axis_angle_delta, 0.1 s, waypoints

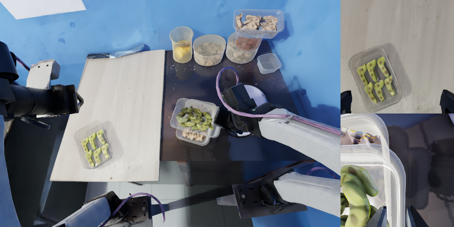R 262 -152 64, 40 18 -90, -40 -85 -35, 15. L 273 297 318, 48 1 -88, 0 -100 -1, 72. Camera -2 1 703, 46 5 -89, -11 -99 -11

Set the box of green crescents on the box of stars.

right position: -0.1 0.0 0.0; rotation: -0.12 0.59 -0.80 0.5; gripper: 4.5
left position: -0.4 2.4 1.2; gripper: 4.5
